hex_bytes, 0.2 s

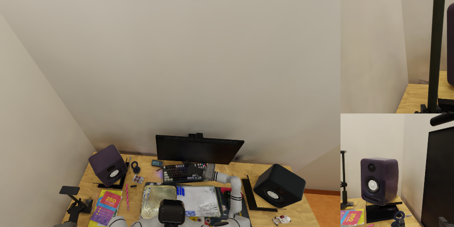R 101 973 413, -91 23 35, 34 -7 94, 61. L -581 1111 244, -24 22 95, 97 10 22, 14. Camera 1289, 1 73 68, 100 -2 0

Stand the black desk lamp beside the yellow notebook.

80080080080080080000C7D180B808800800800FFF
